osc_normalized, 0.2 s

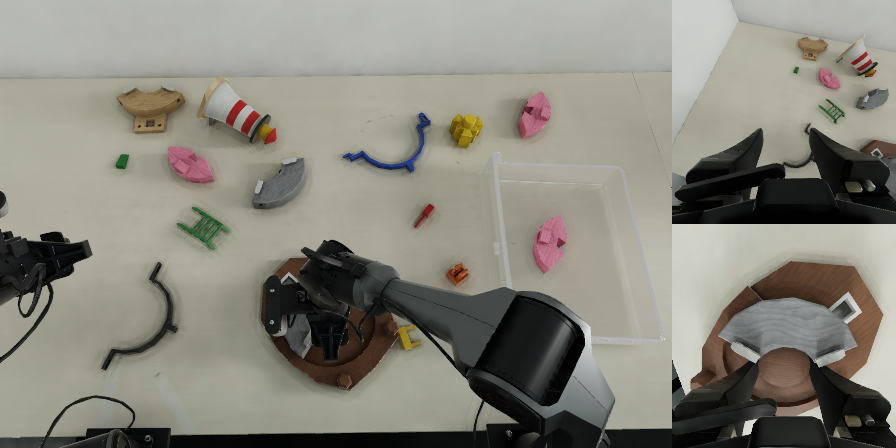R 212 0 33, 0 1 -100, 100 3 0, 63. L 246 367 235, 54 16 -83, 27 -96 -1, 58. Camera 9 -10 834, 42 -1 -91, -1 -100 0

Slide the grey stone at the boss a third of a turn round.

[0.022, 0.002, 0.057, -0.004, 0.000, -0.141, -0.05, 0.000, 0.000, 0.000, 0.000, 0.000, 0.000, -0.18]
